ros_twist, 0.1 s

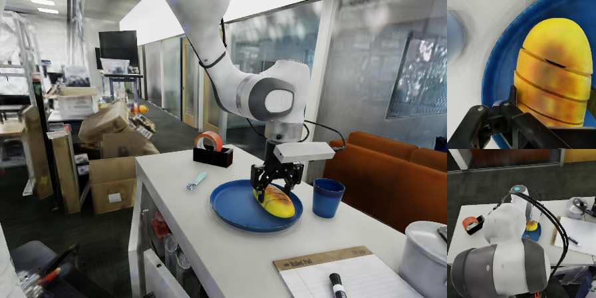R 526 -258 27, 0 1 -100, -74 67 0, 74. Camera -36 -402 349, 83 45 -32, 49 -87 5

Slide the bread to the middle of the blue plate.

twist: {linear: {x: -0.007, y: -0.004, z: -0.006}, angular: {x: 0.00, y: 0.00, z: 0.00}}
gripper: {position: 0.033}
